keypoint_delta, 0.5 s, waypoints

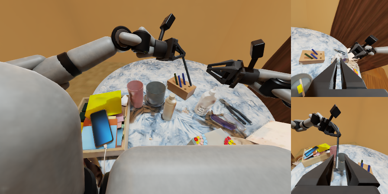R 253 205 349, -87 1 49, 49 -1 87, 29. L 146 169 403, 93 29 25, 35 -43 -83, 8. Base. Camera 540, -1 72 69, 100 2 0

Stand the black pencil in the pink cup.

R527499485498500498503499505 L392470526481547507485531498 B500500499
